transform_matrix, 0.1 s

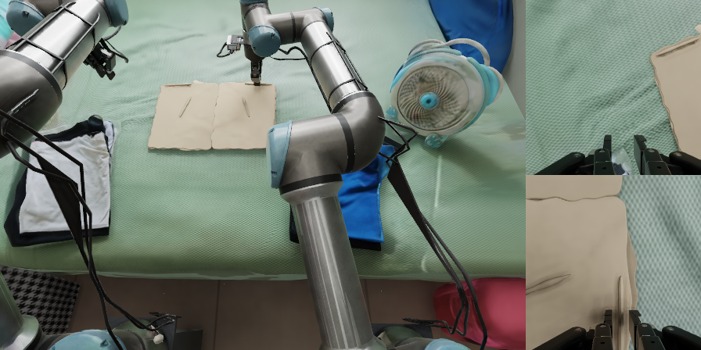R 844 46 34, 1 -1 -100, 100 -7 1, 21. L 742 500 160, 0 -1 -100, -30 -96 1, 27. Camera 79 0 814, 45 2 -89, 2 -100 -1
right matrix: 0.067 0.998 0.007 0.844 0.998 -0.066 -0.007 0.046 -0.006 0.008 -1.000 0.034; gripper: 0.021
left matrix: 0.955 -0.295 -0.003 0.742 -0.295 -0.955 -0.006 0.500 -0.001 0.006 -1.000 0.160; gripper: 0.027

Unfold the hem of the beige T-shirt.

right matrix: 0.068 0.998 0.003 0.844 0.998 -0.068 -0.008 0.044 -0.008 0.003 -1.000 0.026
left matrix: 0.955 -0.295 -0.002 0.742 -0.295 -0.955 -0.006 0.500 -0.001 0.006 -1.000 0.160; gripper: 0.026
